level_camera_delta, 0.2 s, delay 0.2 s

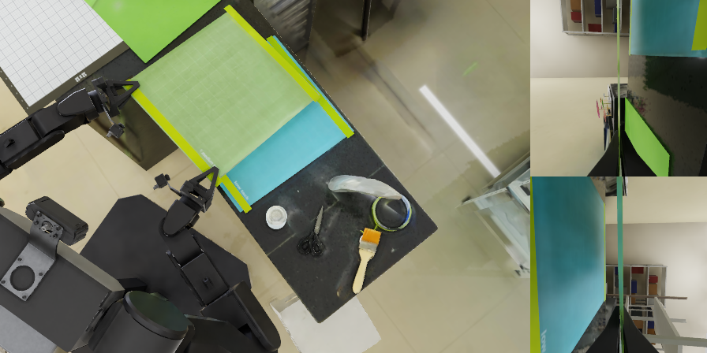R -128 1196 235, 54 11 83, 8 -99 8, 1. L -331 1199 455, 87 13 47, -10 99 -9, 1. Camera 1288, 0 98 18, 100 0 0

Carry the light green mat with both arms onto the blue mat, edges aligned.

R543502463500508503499 L560500473499508500499
